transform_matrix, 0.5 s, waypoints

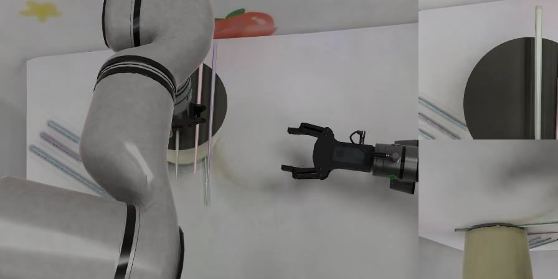R 310 -149 124, 39 85 -36, -91 41 -3, 62. L 371 42 235, 0 0 -100, -23 -97 0, 4. Camera 183 34 902, 22 -5 -97, -22 -98 0
right matrix: -0.120 -0.913 0.390 0.310 -0.344 0.406 0.846 -0.149 -0.931 -0.033 -0.363 0.124; gripper: 0.062
left matrix: 0.974 -0.229 0.002 0.371 -0.229 -0.974 -0.005 0.042 0.003 0.004 -1.000 0.235; gripper: 0.004

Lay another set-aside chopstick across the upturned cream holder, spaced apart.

right matrix: -0.111 -0.917 0.382 0.310 -0.346 0.396 0.850 -0.148 -0.932 -0.037 -0.362 0.124
left matrix: 0.971 -0.241 0.002 0.368 -0.241 -0.971 0.001 0.036 0.002 -0.001 -1.000 0.213; gripper: 0.019
